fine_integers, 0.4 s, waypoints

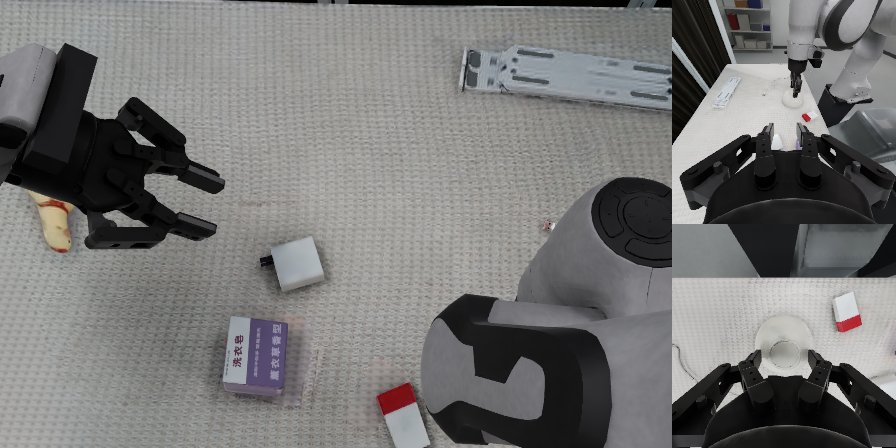R 304 -213 68, 0 1 -100, 1 100 1, 72. L 390 100 228, -10 -81 -58, -99 10 4, 36. Camera 108 -22 859, 38 0 -92, 1 -100 0
30408,-21312,6824,-162,-31375,-195,7204,39030,9988,22816,15560,-16888,7652,3595

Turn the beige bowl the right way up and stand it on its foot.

30298,-21429,7064,-146,-31387,-274,6240,39117,9963,22876,15543,-16905,7695,3600
